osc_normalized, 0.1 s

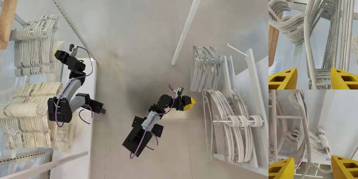R 206 -427 625, 33 -94 0, 22 8 97, 41. L 210 438 699, 18 98 6, 16 3 -99, 37. Camera -46 -226 1543, 23 15 -96, 35 -93 -6

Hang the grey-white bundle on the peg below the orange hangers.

[0.000, 0.000, 0.000, 0.000, 0.000, 0.000, 0.10, -0.001, -0.010, -0.002, 0.000, 0.000, 0.000, 0.19]
